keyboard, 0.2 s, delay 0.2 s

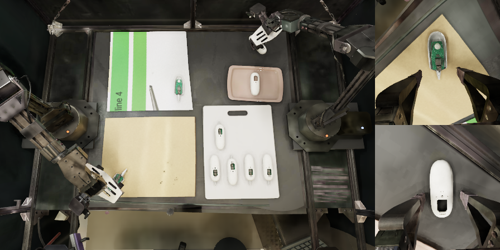R 300 971 572, -10 98 14, 82 0 58, 56. L -267 919 5, 0 100 0, -80 0 61, 56. Camera 986, 0 98 22, 100 0 0

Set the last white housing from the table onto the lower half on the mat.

R> x25
